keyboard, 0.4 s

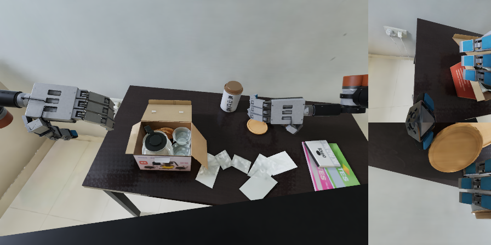R 404 628 555, 23 51 83, 87 27 -41, 79, tips -99 -49 145, -129 -154 145, -92 -158 142, -67 -177 139. L -342 490 359, -7 93 35, 88 -11 47, 83, tips -101 53 142, -125 156 144, -94 167 143, -62 176 139. Base. Head -8 52. Camera 682, 0 79 61, 100 0 0

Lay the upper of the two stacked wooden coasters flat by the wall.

R> d64 f7 w43 e16 x1
